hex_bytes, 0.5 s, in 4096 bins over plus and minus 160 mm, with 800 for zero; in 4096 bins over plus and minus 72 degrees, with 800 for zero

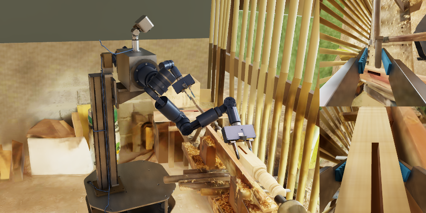R 425 745 1318, 15 68 -72, -98 -1 -21, 68. L 240 699 2113, 53 73 -44, -84 51 -16, 27. Base. Head -5 51. Camera 914, 0 34 94, 100 0 0

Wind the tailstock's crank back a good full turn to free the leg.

800800800800800800B5773C6639106108036C0B91800800800800800
